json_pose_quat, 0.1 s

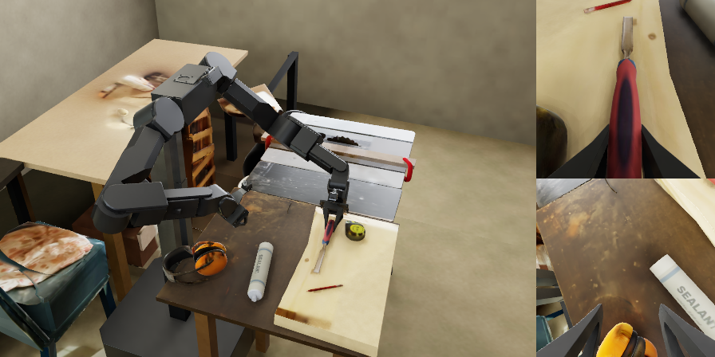R 271 -215 174, 15 55 -82, 89 -44 -13, 53. L 533 -12 46, 6 -82 -57, -100 -8 0, 26. Camera 832 -1461 1262, -29 77 -56, 94 35 0
{"right": {"position": [0.271, -0.215, 0.174], "rotation": [0.208, -0.821, -0.488, -0.213], "gripper": 0.053}, "left": {"position": [0.533, -0.012, 0.046], "rotation": [0.316, 0.649, -0.602, 0.341], "gripper": 0.026}}

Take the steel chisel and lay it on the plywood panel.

{"right": {"position": [0.212, -0.265, 0.159], "rotation": [0.193, -0.784, -0.553, -0.205], "gripper": 0.054}, "left": {"position": [0.533, -0.013, 0.040], "rotation": [0.314, 0.650, -0.603, 0.341], "gripper": 0.000}}
